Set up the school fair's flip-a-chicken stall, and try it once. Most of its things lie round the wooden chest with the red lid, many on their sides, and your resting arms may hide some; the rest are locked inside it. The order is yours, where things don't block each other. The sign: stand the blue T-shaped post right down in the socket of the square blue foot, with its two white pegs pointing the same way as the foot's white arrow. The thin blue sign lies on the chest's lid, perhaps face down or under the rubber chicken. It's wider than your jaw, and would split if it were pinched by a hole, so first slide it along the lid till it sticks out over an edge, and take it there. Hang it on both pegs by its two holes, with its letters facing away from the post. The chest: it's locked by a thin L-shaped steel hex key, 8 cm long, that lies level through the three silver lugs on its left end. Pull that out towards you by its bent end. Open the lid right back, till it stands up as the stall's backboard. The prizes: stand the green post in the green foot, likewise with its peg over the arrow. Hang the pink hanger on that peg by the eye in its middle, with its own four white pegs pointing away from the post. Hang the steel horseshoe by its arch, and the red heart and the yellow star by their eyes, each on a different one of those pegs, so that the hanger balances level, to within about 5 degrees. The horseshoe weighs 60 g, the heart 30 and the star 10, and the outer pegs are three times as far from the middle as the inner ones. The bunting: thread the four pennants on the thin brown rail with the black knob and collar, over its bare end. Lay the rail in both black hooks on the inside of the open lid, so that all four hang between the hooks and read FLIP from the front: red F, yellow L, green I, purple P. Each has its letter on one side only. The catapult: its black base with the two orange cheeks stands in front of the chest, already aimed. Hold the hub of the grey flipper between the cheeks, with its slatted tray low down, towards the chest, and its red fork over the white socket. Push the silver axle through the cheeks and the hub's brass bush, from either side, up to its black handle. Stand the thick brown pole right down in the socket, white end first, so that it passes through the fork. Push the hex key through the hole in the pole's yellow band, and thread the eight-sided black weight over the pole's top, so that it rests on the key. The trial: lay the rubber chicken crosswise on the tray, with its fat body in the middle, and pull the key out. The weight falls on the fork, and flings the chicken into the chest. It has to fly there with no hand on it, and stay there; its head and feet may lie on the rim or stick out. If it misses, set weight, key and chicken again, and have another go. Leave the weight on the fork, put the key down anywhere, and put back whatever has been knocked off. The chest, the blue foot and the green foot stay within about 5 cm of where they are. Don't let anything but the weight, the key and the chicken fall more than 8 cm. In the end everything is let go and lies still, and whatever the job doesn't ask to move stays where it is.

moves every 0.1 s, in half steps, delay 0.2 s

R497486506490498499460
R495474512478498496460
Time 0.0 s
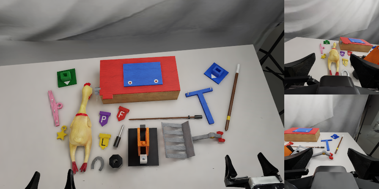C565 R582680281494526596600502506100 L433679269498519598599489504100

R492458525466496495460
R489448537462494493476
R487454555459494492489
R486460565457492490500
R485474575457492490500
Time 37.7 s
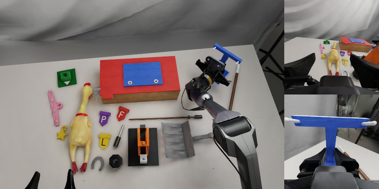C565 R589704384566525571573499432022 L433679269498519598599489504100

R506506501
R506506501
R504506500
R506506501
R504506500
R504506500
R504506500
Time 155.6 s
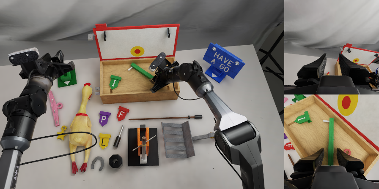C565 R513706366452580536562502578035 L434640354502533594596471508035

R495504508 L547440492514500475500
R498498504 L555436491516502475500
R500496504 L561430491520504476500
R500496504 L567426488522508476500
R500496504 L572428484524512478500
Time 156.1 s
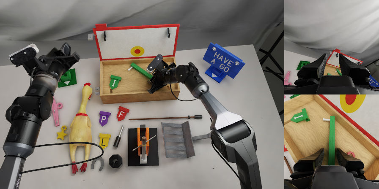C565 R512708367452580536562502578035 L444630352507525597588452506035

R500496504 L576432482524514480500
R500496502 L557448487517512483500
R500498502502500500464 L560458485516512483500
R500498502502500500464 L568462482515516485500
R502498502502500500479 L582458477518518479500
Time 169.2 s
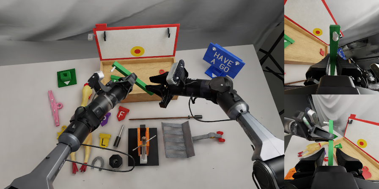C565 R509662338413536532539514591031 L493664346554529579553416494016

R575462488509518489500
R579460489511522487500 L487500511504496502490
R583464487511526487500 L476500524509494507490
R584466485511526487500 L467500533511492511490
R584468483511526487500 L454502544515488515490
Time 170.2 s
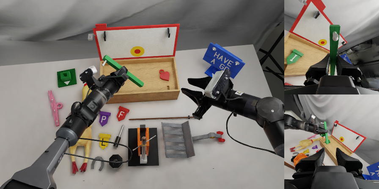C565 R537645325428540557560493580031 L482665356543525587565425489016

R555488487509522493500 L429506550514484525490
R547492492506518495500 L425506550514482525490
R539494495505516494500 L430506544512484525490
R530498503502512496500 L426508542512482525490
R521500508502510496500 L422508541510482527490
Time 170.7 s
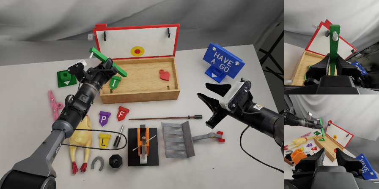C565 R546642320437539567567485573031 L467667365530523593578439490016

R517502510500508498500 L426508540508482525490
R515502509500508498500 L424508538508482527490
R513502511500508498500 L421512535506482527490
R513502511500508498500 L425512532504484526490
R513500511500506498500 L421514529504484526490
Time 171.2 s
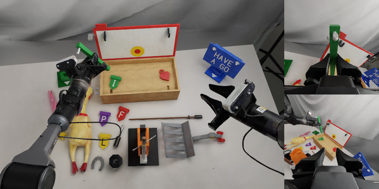C565 R547641320438539568568484572031 L453670373515522597589455496016

R511500509500506500500 L417516527502482528490
R511500509 L422514525502484526490
R511500509 L420516523500482526490
R511500509 L416518521498482528490
R511500509 L420518517498484528490
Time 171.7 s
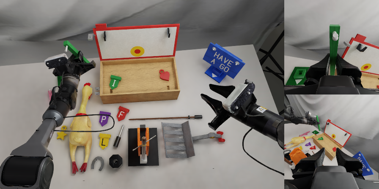C565 R547642320438540568568484571031 L437674377500522597596472506016

R511500509 L418520515496484528490
R509500509 L421522513494484526490
R507500509 L427518512494486524490
R505500506 L449512508497490516490
R504500504 L459514507497492512490
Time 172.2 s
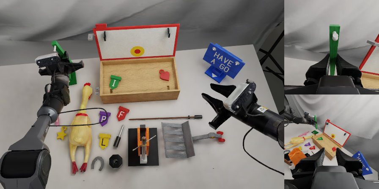C565 R548641320439539569569484570031 L421679380485524596598492517016

R504500504 L465518505497494510490
R502502504 L467518505497494510490
R502500504 L473514506499494508490
R504500504 L477504506501494506490
R502502504 L486502505
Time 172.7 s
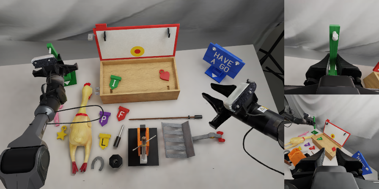C565 R548641320439539569570484570031 L414684380480527594598500521016

R502502504 L492502505
R502502504 L494508503
R502502504 L496512504
L496514502
L498510502
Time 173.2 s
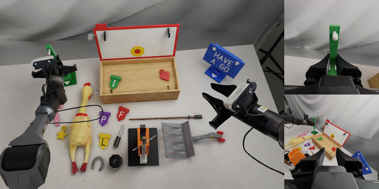C565 R548641321440539569570484570031 L413685380478526594597501522016

L498506502
hold
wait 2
L498508500
L498514500
L498516500
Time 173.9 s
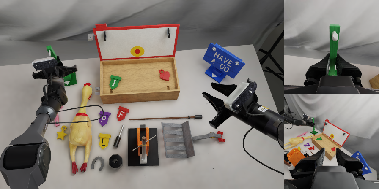C565 R549641321440539570570484569031 L413687380478525594597501523016

L498520498
L498520498498500498490
L498516498
L498510498
L498504498
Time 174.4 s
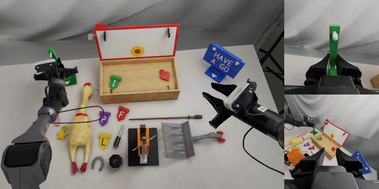C565 R549642321440539570570484569031 L413690380478526594597500523016

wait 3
L498508500
L498516500
L498522500
L498526500
L498524500
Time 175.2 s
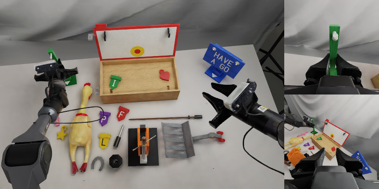C565 R549642321440539570570484569031 L412692380478526594597500523016

L498522502
L500516500
L500518500
L500518500
L500516500
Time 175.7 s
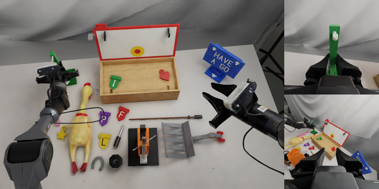C565 R549642321440539570570484569031 L412696380478526594597500523016

L500518500
L500518500
L500514500
L500510500
hold
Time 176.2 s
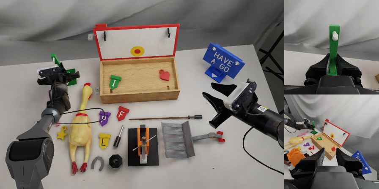C565 R549642321440539570570484569031 L412699380478526594597500523016

hold
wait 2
L500502500500500500517
L500502500500500500517
L502502500500500500513
hold
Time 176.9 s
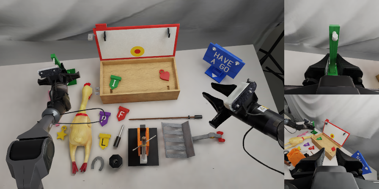C565 R549642321440539570570484569031 L412699380478526594597500523030

hold
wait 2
L508496479
L514488457
L517494443490502495507
L519494443483506490507
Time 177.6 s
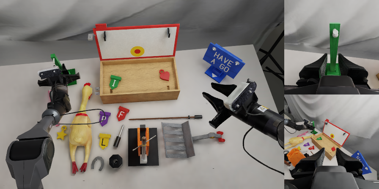C565 R549642321440539570570484569031 L412701377477527593597501523031

L520508456471508485500
L517526465461510483500
L509536467455508484500
L501538464453506484500
L497528462453504486500
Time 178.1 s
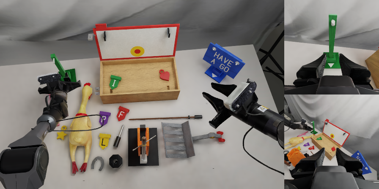C565 R549642321440539570570484569031 L416704367485547587598496519038

L498520458455502486500
L498514450455502488500
L497510444455502488500
L494504435453500488500
L492500431453498488500
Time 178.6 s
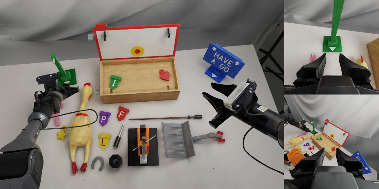C565 R549642321440539570570484569031 L416711358492574567598493519038

L489494423453496490500
L485490418452496494500
L480484412452494496500
L479480416456492496500
L483480436468494497500
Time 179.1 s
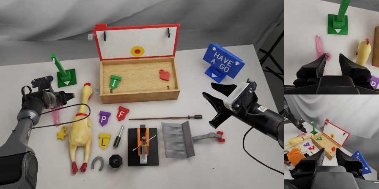C565 R549642321440539570570484569031 L413712343497592539597494523038

L487482447474494500500
L488484453476494500500
L488484455478494500500
L488484459482494500500
L491484469486496501500
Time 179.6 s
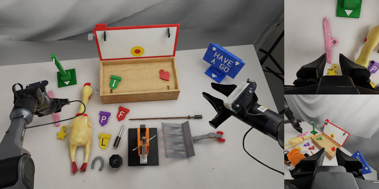C565 R549642321440539570570484569031 L411710331497598519596498528038

L493492483492496499500
L497500492
L498506496
L498512498
L498516498
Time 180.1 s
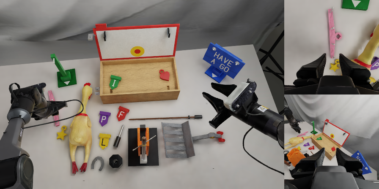C565 R549642321440539570570484569031 L409710328496599514595499530038

L498518496
L501514494
L501508494
L501504494
L501504494
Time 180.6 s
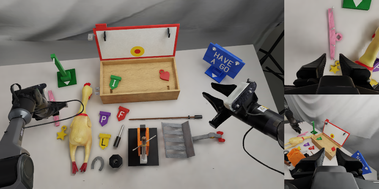C565 R549642321440539570570484569031 L409712328496599514595499530038

L501504494
L501504494
L501504494
L501504494
L501504494
L501504494
L501502494
L500500496
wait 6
L500518500
L498538504
L497552506
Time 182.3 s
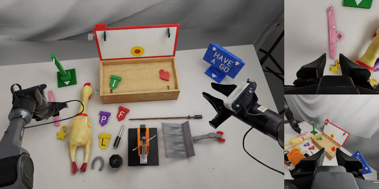C565 R549642321440539570570484569031 L409713328496599513595499530038

L497556508
L499546508
L499536510
L499520508
L499510506
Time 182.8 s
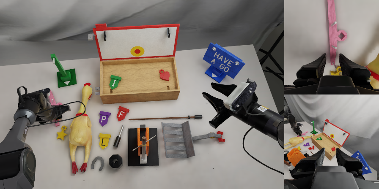C565 R549642321440539570570484569031 L409723328497599512595499530038

L500504504
L500502504
L500502504502502500463
L500500504500502500463
L500500504500502500478
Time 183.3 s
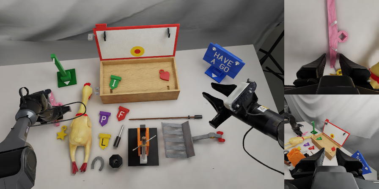C565 R549642321440539570570484569031 L409724328497599512595499530023

L500500504500502500484
L500500504500502500484
L500500504500500500484
L500474502
L500448502
L505422510512498499490
L508400521522494498490
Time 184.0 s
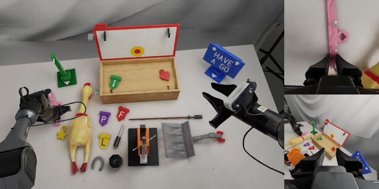C565 R549642321440539570570484569031 L409723328497599512595500530017

L513398531534488497490
L521408534541482493490
L525418536545480492490
L525424540547478490490
L524426542547478488490
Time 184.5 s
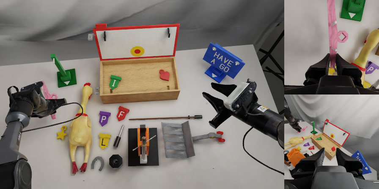C565 R549642321440539570570484569031 L410705332496595530592492538017

L526424544549478488490
L524426544547478486490
L524424546547478486490
L522426546548478484490
L522426546548476482490
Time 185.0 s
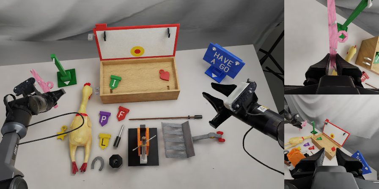C565 R549642321440539570570484569031 L414693339496583556584473547017

L520428546546476482490
L520430546546476480490
L518434544546476480490
L518436544544476478490
L520440544544478476490
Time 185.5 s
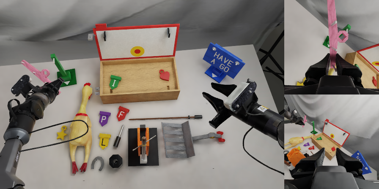C565 R549642321440539570570484569031 L417683348493565576571450549017

L520444544542478476490
L524452544542480474490
L526462544541480471490
L529474541539482467490
L529478539539484471490
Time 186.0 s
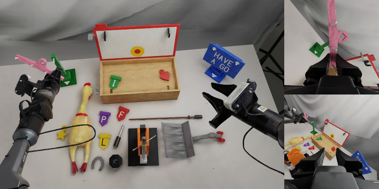C565 R549642321440539570570484569031 L421675356489544589551426543017

L527486536539482469490
L527490532537482471490
L524502526537478469490
L522510522535476469490
L517524512535474469490
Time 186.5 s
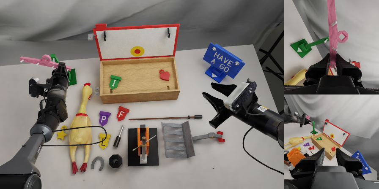C565 R549642321440539570570484569031 L426675363484525596529409529017

L516534503533472471490
L508522499524480482490
L502518496519482488490
L500516496519484492490
L498516496519484492490
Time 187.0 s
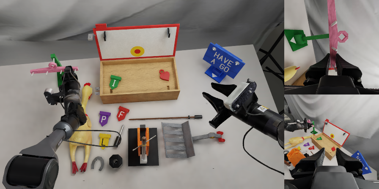C565 R549642321440539570570484569031 L429683365472513595509402516017

L500514496515486493490
L498502504510490497490
L495492512508494501490
L494484518506496501490
L492482519506498501490
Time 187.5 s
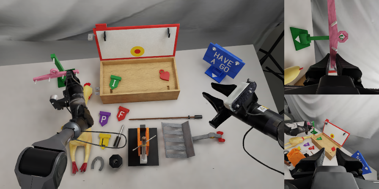C565 R549642321440539570570484569031 L429689364465509593504401511017

L492484519
L495488516
L495490510
L499488506
L499488506
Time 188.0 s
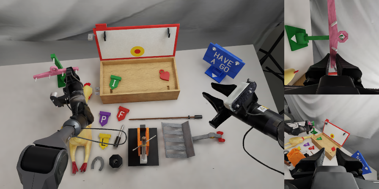C565 R549642321440539570570484569031 L428688367465508593502400509017

L501488506
L502488504
L500488504
L500486504
L500488504
L502488504
L500486504
L500486504
L500488504
L500488504
L501486510504498504490
L503488516
L503488516
L501488510
L499488506
L500488504
